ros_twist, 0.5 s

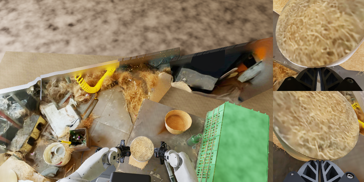R 286 -146 118, 30 52 -80, 93 2 36, 0. L 284 36 107, 33 -49 -81, -93 -3 -36, 0. Camera 59 -8 1447, 46 2 -89, 8 -100 2

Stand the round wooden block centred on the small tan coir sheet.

right_twist: {linear: {x: -0.087, y: 0.018, z: -0.013}, angular: {x: 0.01, y: 0.01, z: 0.00}}
right_gripper: {position: 0.000}
left_twist: {linear: {x: -0.086, y: 0.018, z: -0.015}, angular: {x: 0.00, y: -0.01, z: 0.00}}
left_gripper: {position: 0.000}
